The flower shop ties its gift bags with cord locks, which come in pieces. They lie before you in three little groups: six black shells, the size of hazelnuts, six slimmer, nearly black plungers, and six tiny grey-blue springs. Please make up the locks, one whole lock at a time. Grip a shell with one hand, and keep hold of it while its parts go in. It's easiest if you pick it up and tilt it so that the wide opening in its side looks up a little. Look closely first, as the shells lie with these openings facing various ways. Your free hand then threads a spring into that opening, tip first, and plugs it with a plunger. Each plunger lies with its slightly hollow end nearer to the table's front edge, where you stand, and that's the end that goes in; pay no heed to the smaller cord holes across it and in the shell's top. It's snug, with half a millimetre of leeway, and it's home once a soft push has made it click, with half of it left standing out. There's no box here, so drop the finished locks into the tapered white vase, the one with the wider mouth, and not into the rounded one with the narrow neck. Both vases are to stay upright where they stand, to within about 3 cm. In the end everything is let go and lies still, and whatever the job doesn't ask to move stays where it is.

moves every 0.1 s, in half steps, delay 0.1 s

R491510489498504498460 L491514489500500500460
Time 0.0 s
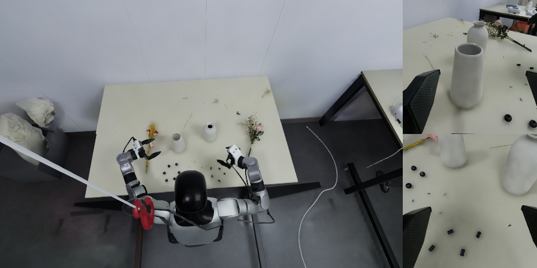C563 R528751353428544554562507578082e568743291 L442746366587513548549490414082e425745299

R480520478496506496460 L482528478500500500460
R461536461491516487460 L475552462493492509462
R448542451488522479468 L472562453488486519481
R461534461487516483480e481526510 L479532468495488516492e479506444
R482520476491506487491e495504506 L487494491503494506500e484492475
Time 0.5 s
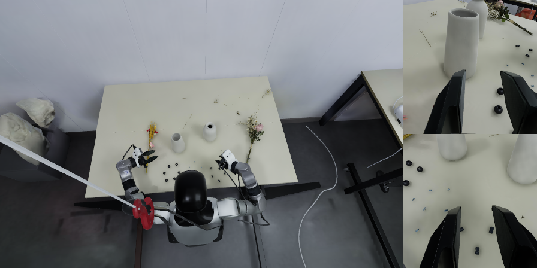C563 R520757347438552559571505570020e566747290 L438759358583524550554487417031e423748292

R501510492495502494500e510486497 L496484504506498501500e492490495
R497506494e510488495 L504498500e500500498
R496504496e511488493 Le500500498
R468522479491512491500 L507522485488488517500
R439540463486524479500 L517550469473476534500
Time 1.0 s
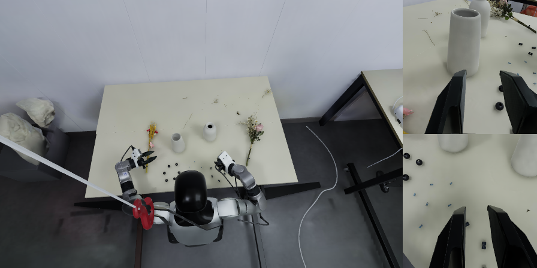C563 R520758346442555560574504567018e565747291 L437758358582525552556489418031e421747289

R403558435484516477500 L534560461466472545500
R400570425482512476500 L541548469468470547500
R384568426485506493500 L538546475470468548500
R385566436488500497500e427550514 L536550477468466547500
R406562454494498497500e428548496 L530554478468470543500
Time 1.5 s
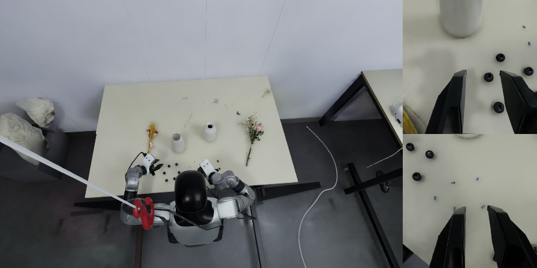C563 R496769335453564561580502560018e553755300 L445772350553564556577492436031e420747279

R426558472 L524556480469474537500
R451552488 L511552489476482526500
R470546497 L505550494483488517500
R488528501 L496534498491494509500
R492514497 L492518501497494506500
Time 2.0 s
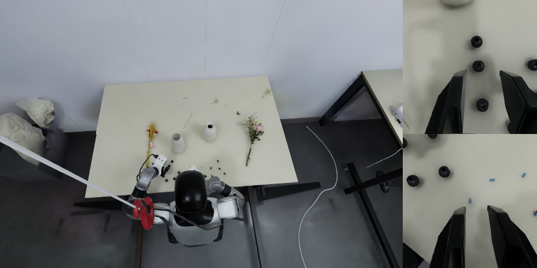C563 R485779333456566561581499559018e543761298 L450781347535580549583497445031e422750284

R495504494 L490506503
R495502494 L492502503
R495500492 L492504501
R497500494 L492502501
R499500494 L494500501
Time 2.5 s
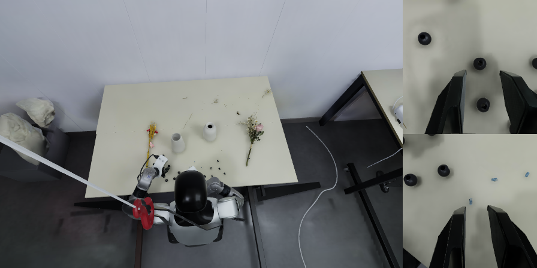C563 R485780332456566561581499559018e543762298 L449782347534580549584498446031e423751284

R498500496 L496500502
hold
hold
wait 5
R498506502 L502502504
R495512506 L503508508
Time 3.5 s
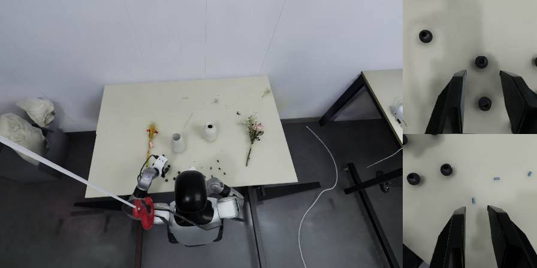C563 R485780332455566561580500560018e543762297 L449782347533580550584498446031e423751284

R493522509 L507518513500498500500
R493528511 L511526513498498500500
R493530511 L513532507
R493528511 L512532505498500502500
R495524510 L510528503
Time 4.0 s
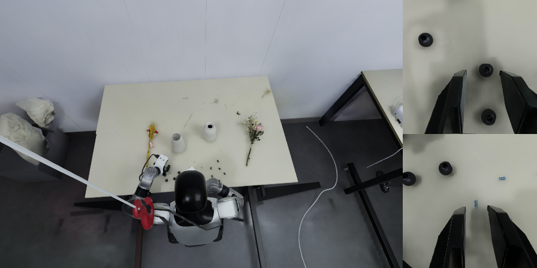C563 R483785333455566560580500560018e543762297 L449786350532580552586498449031e425753285

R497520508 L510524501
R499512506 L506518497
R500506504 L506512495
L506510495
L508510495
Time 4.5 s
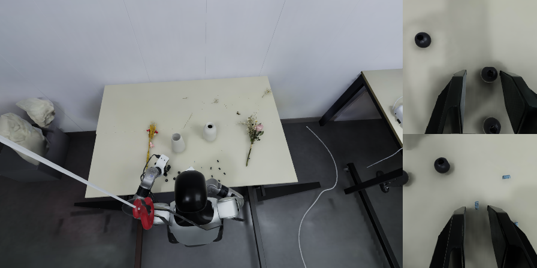C563 R482787334455566560580500560018e543762297 L449788351531579552586499450031e426754285

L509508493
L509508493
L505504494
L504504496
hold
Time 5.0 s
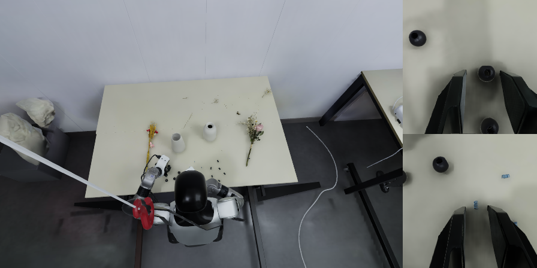C563 R482787334455566561580500559018e543762297 L450789351532580551586499449031e426754285

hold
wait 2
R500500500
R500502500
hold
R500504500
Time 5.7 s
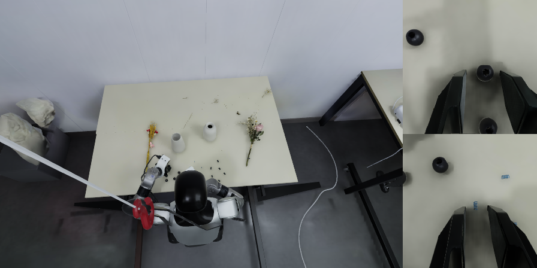C563 R482787334455566561580500560018e543762297 L450789350532580551586499449031e426754285

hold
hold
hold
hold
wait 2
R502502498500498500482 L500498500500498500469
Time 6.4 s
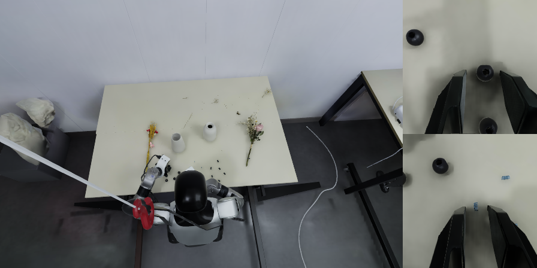C563 R482787335455565561580500559018e543762297 L450789350532580551586499449031e426754285

R502502498500498500482 L500500500500500500469
R500502498500498500493 L500500500500500500483
L500500500500500500487
L500500500500498500487
L500500500498498500487
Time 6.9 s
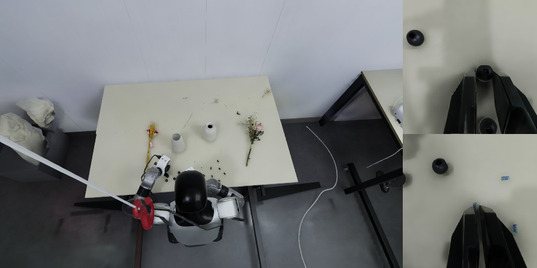C563 R482787335455565561580500560003e544762297 L450789350532580551586499449015e426754285

R500486498502494498498 L502488500498500498490
R502472500506490497498 L502476498
R503460506525470494498 L512466499503502484490
R503450514541456493498 L516458501509502471490
R503448516555442491498 L528452500514502459490
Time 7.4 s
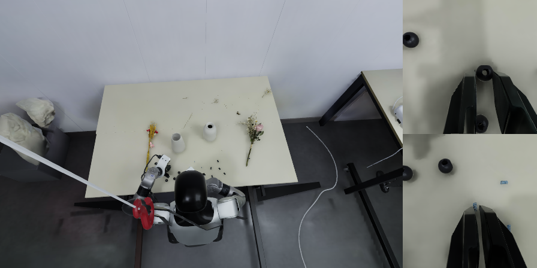C563 R484784335449562560569488571003e548757301 L453786349538578549585492447015e426754285

R495444514557436493498 L538448499514504451490
R498442518559434493498 L548446498514504449490
R497440516559432493498 L551446496515506447490
R497440516559432493498 L553450495514506449490
R497442516559430493498 L555450493514506449490
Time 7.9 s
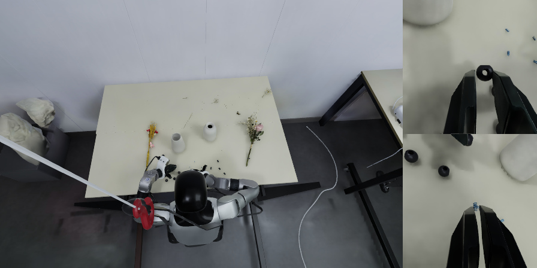C563 R486774339426545550527452583003e560743307 L464778347565556552575467442015e429758280

R500444518559432491498 L555452493514504449490
R502444518561430491498 L555454491512504449490
R504444518561430491498 L555454491512504449490
R508446519561430489498 L555456491512506449490
R510448519561430489498 L553460491510506449490
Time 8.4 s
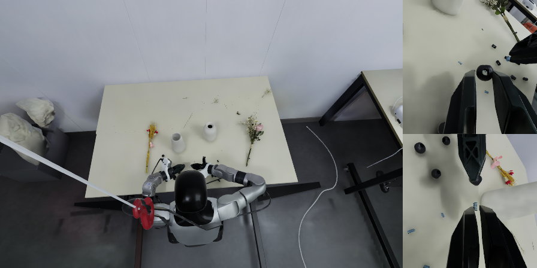C563 R488765342410537524483421559003e563732310 L478769346582523553556448436015e437763275

R514450521561432489498 L555464487510508449490
R514452521561432489498 L556470485508510451490
R516452519561432487498 L551472486508510455490
R519456518561432487498 L541478489507510460490
R519456518559432489498 L535482491507510464490
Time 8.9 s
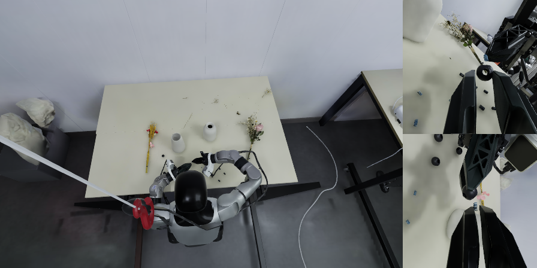C563 R490758346410543492457410503003e557727318 L487763345585491551535437430015e445767274

R519464514557434489498 L527484494504508474490
R521468514557438487498 L524484498502506482490
R521476512551446488498 L518486498501506490490
R517480512545454488498 L514490495501506494490
R510490503533466493498 L513494493500506496490
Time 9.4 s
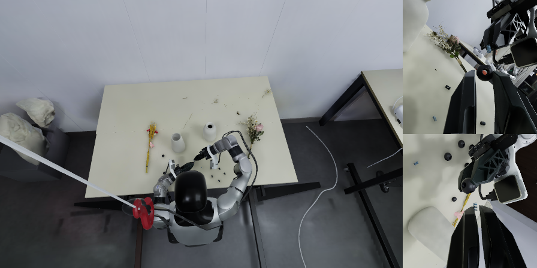C563 R493753347423557471461422450003e548722325 L490761346585481549527436428015e449768274

R502498496522478496498 L513496493500504496490
R498496496512490501498 L513496493500504496490
R496492498506496503498e508482497 L513496493500504496490
R496492500e508480497 L511496493
R494490497 L506498495
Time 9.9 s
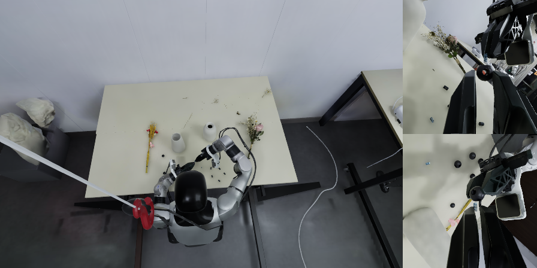C563 R494755346429563469464429440002e547720326 L491761345585480548526436428015e449768275

R492486499501500506498 L504498496
R494482503503502506498
R495482506
R495480506501502506498
R495480506501502506498
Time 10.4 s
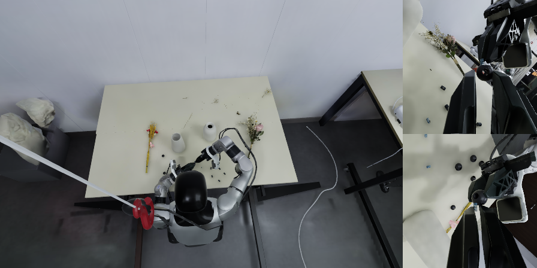C563 R493756345429563468464429439002e548719325 L491760345585479548525435428015e449768274

R495482506
R498488504
R498494502
hold
hold
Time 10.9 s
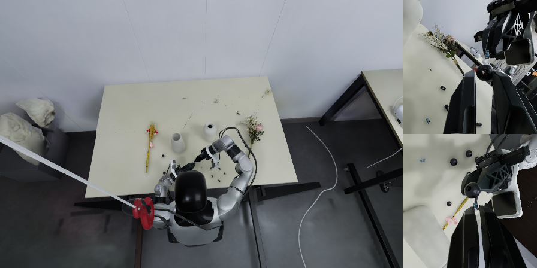C563 R493754345428562469466429439002e548718325 L491760345585479548525435428015e449768274

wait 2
R502504500
R502508500
R502510498
R500510496
R500510496
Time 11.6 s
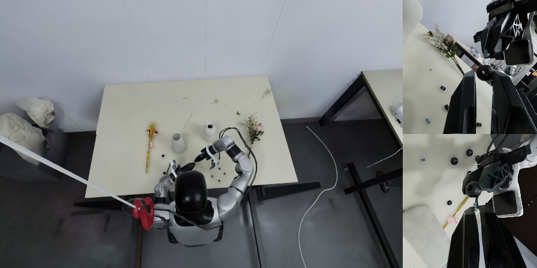C563 R493755345427561470465429439002e548719325 L491760345585479548525435428015e449768274

R499508494
R499506494
R499506494
R498504496
R500504496
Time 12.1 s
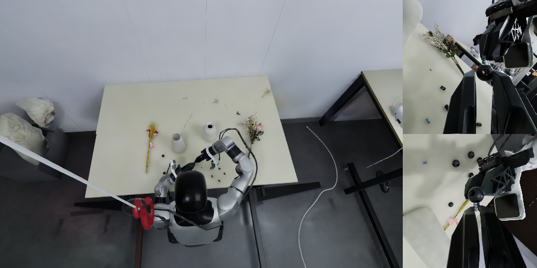C563 R493756344427562470465429439002e549719325 L491760345585479548525435428015e449768274

R500504498
R500504498e500492500
Re498492500
hold
hold
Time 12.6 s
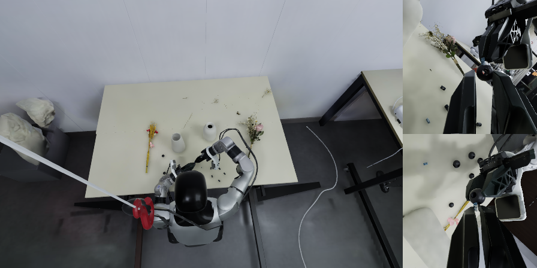C563 R493756344427562470465429439002e549719325 L491760345585479548525435428015e449768274

hold
hold
R500498500
R498498498
R498498498
R498502498
